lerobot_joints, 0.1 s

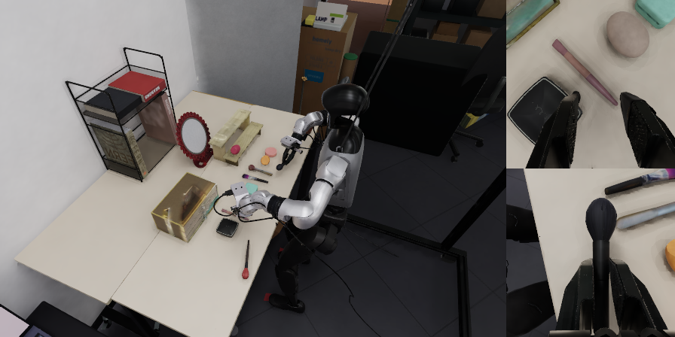R joints -24 -60 24 -41 39 56 35, 210 -74 55, 18 64 -75, 96 -29 -2, 13. L joints -29 87 -28 -3 -50 38 -45, 281 249 67, 37 -40 -84, -72 -69 2, 35. Camera -14 859 974, 26 -65 -71, -93 -37 0
{"right_j1.pos": -24.1, "right_j2.pos": -60.3, "right_j3.pos": 23.7, "right_j4.pos": -40.5, "right_j5.pos": 39.0, "right_j6.pos": 56.3, "right_j7.pos": 35.1, "right_grip.pos": 16, "left_j1.pos": -29.1, "left_j2.pos": 86.6, "left_j3.pos": -28.2, "left_j4.pos": -3.0, "left_j5.pos": -49.8, "left_j6.pos": 38.0, "left_j7.pos": -45.0, "left_grip.pos": 43}

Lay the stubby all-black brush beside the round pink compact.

{"right_j1.pos": -20.0, "right_j2.pos": -60.3, "right_j3.pos": 16.8, "right_j4.pos": -41.1, "right_j5.pos": 42.7, "right_j6.pos": 59.6, "right_j7.pos": 30.4, "right_grip.pos": 0, "left_j1.pos": -26.8, "left_j2.pos": 90.4, "left_j3.pos": -30.8, "left_j4.pos": 4.8, "left_j5.pos": -42.1, "left_j6.pos": 26.0, "left_j7.pos": -57.1, "left_grip.pos": 44}
